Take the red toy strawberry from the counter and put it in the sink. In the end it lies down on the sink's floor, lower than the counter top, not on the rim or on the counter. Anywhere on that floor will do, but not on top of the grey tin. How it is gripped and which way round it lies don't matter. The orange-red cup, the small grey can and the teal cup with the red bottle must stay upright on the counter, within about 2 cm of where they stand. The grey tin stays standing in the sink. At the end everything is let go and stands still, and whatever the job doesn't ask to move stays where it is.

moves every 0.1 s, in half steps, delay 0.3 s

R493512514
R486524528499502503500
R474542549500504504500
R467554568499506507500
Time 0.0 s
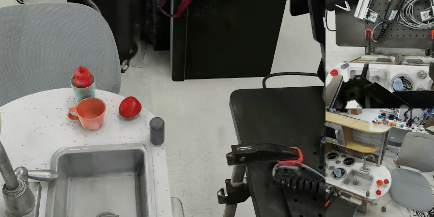C547 R532564322520596517511515402088e633463324

R471548561500504504500
R470552564500504504494
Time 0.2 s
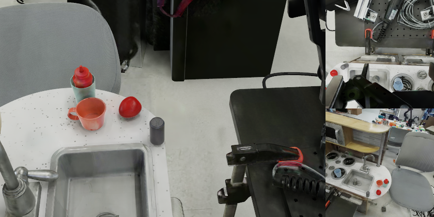C547 R532566323520597516510515402088e632463324

R467552568501506506494
R461558575500506509495
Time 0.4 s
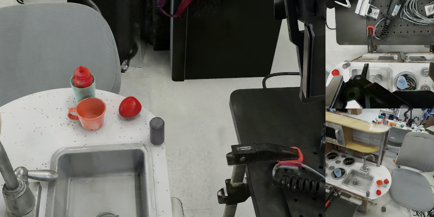C547 R530569327519597516507514401088e630463325

R472544559501504506500
R473546561499504507500
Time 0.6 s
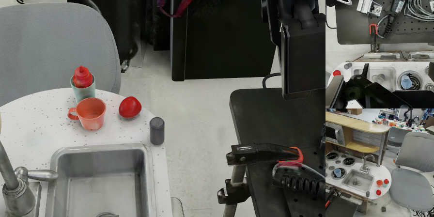C547 R527574332518597515505514401082e626462325

R469548562500504509500
R464556571500506511500
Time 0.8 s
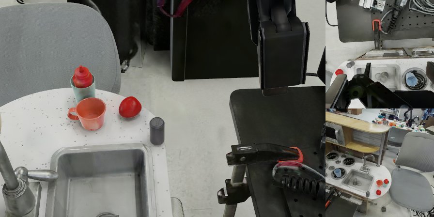C547 R525577335517598514502514401082e624462325

R471548561501504508500
R470552564500506509500
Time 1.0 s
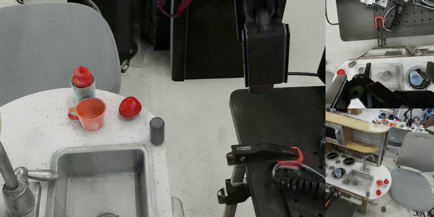C547 R523581340515598513500513401082e620462326

R468554565500508509500
R463558574500508511500
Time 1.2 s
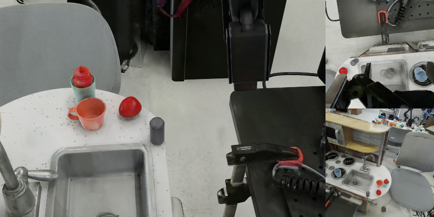C547 R521584343514598512498513401082e617462327

R472548563501506508500
R470550564500506509494
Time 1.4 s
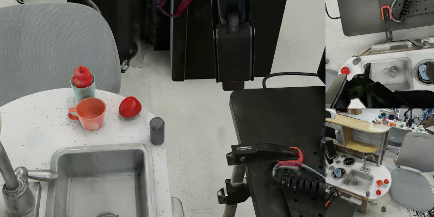C547 R519587347512599512495512401082e614462327

R464550567500508509494
R459554574499510512500
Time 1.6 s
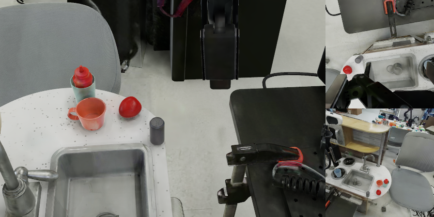C547 R517591352510599511491512401082e610462329

R465546564500506509500
R463550565500508509500
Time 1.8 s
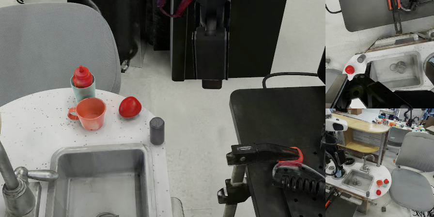C547 R515595355508599510489511401078e606463330

R459552565498508510500
R455558571497510512500
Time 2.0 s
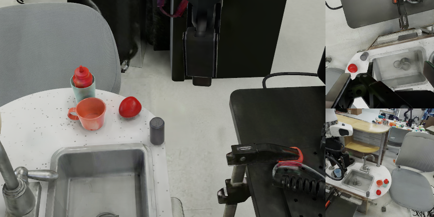C547 R513599360506599510485511402076e602464331

R461548559498508510500
R460552562498510510500
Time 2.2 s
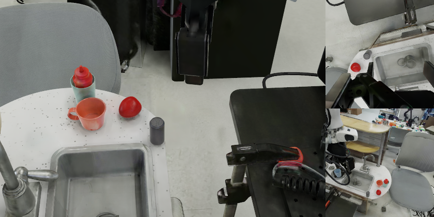C547 R511602364504599510483510402076e598465333

R458554563498510510500
R454560569497510512500
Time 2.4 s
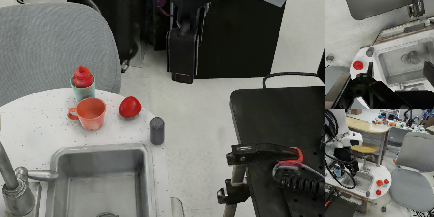C547 R509606369501600509480509403076e594466334

R461550559498508510500
R463554563498508510495
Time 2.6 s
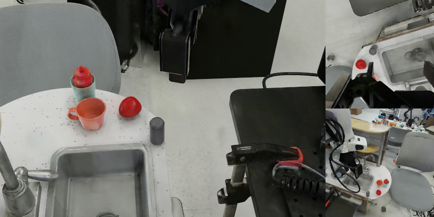C547 R506611373499600509476508403076e588468337

R459556565498508510495
R454562569497510512500
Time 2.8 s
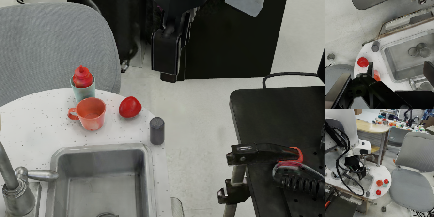C547 R505614377497600508474507404076e585470338

R459552556498508510500
R458556558498508510500
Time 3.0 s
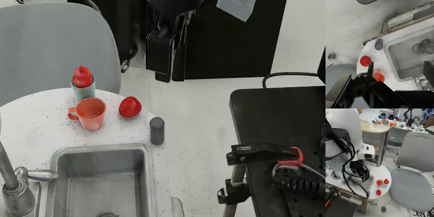C547 R503617381496600508471506404073e581472340

R456558559498506510500
R452564563498508510500
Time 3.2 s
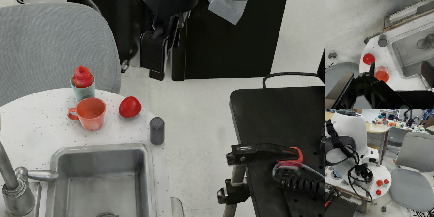C547 R500622386493599508467505406071e576476343

R458554554497506508500
R457558556497506508500
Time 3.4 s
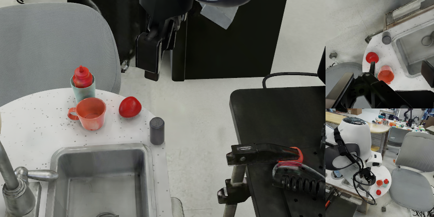C547 R498626390491599508465504406071e573479346

R456560557498504510500
R455560560498504510500
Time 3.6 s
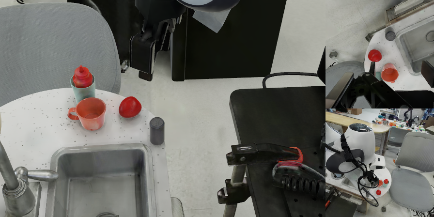C547 R497629393490599507463503407071e570482349

R462548548500504509500
R465546544499502507500
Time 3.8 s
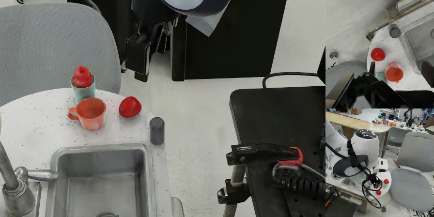C547 R494634397489599507461502408071e567486353

R468538536499502507500
R468534532
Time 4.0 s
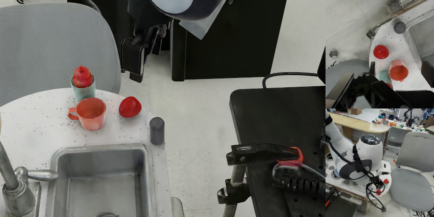C547 R492638401488599507460501408071e564490356

R472530530
R475524527
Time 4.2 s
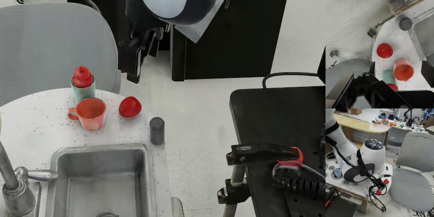C547 R491641403487599507459501409071e563492357

R478520523
R480518520
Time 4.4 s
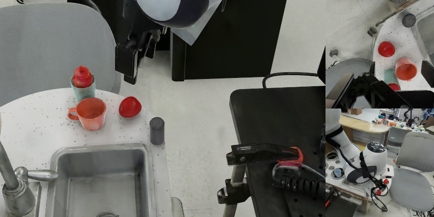C547 R490643405487599507459501409071e562495359

R481516517
R481516517
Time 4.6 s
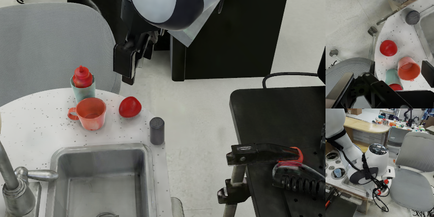C547 R489645407487599507459501409071e561497360

R483516516
R484512514
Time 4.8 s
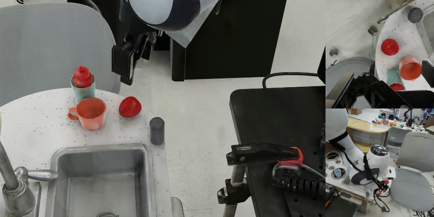C547 R488646408486599507459501409071e560498361

R487506510
R490502507
